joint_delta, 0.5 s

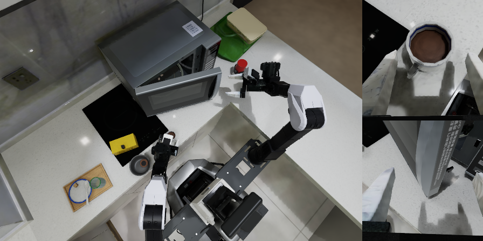R joints -37 101 -48 -4 64 -46, 347 -399 206, 78 54 -31, 57 -82 0, 89. L joints -43 133 -56 -42 -13 5, 361 -33 42, 45 -69 -57, -84 -55 0, 75. Camera 164 69 926, 26 -23 -94, -66 -75 0

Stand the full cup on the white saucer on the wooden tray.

R500500500500500500501 L506538441524475514501
